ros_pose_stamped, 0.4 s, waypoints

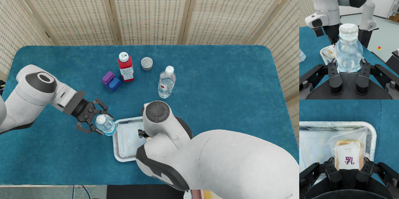R 399 24 32, 0 1 -100, 29 -96 0, 68. L 386 218 146, -31 -81 -50, -93 36 0, 55. Camera 226 16 872, 37 6 -93, 14 -99 -1
right_pose: {position: {x: 0.3987, y: 0.0244, z: 0.0324}, orientation: {x: -0.989, y: -0.147, z: -0.002, w: 0.002}}
right_gripper: {position: 0.0685}
left_pose: {position: {x: 0.3862, y: 0.2181, z: 0.1458}, orientation: {x: 0.488, y: -0.716, z: 0.282, w: 0.412}}
left_gripper: {position: 0.0549}

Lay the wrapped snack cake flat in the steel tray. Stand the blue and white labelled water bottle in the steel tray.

right_pose: {position: {x: 0.4081, y: 0.0234, z: 0.1124}, orientation: {x: -0.999, y: 0.039, z: 0.001, w: 0.000}}
right_gripper: {position: 0.0795}
left_pose: {position: {x: 0.3846, y: 0.2151, z: 0.1446}, orientation: {x: 0.489, y: -0.716, z: 0.280, w: 0.412}}
left_gripper: {position: 0.0150}
